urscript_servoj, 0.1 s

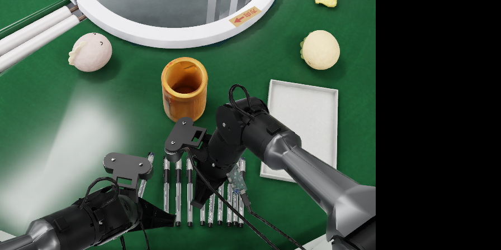R joints 32 108 -77 16 63 -40, 277 -54 83, -11 21 -97, -90 39 18, 25. L joints -54 91 -51 15 43 -52, 222 77 77, 30 -8 -95, 18 98 -2, 5. Camera 7 -9 850, 45 -1 -89, 0 -100 2
servoj([0.5517, 1.8850, -1.3476, 0.2860, 1.1043, -0.6957]) # right
rq_move(178) # right
servoj([-0.9365, 1.5803, -0.8950, 0.2609, 0.7469, -0.9014]) # left
rq_move(240) # left

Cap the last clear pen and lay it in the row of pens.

servoj([0.4845, 1.8953, -1.3181, 0.2225, 1.1367, -0.5543]) # right
rq_move(176) # right
servoj([-0.9838, 1.6501, -0.9318, 0.3862, 0.7855, -1.1338]) # left
rq_move(255) # left
